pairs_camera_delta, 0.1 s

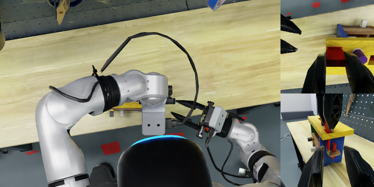R 90 36 920, -93 -37 6, 38 -91 15, 26. L 27 15 903, 1 16 99, -100 1 1, 24. Camera 1029, 0 -17 -99

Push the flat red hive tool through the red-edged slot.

R: rotation rx=+0.0 ry=+0.0 rz=+0.1 grip=+1 | L: position x=+0 y=+2 z=+3 rotation rx=-0.1 ry=+0.1 rz=+0.1 grip=-24
